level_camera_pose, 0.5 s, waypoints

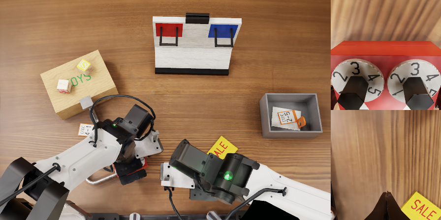R 61 810 103, -23 97 13, 4 -12 99, 0. L -112 886 163, 0 100 2, 39 2 -92, 91. Camera 910, -1 94 33, 100 1 0
R515702276477597513504488599000 L472721291500600502539502408091

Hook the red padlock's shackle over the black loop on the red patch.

R515702276477597512503488599000 L473715292500600501539501408091
